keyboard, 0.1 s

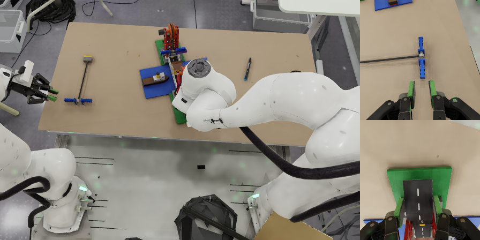R 59 999 550, -3 99 16, -97 0 -23, 44. L -492 992 597, 76 65 -1, -1 0 -100, 23. Camera 1051, 2 90 44, 100 -2 0

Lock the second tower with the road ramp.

R> x40 L> x1
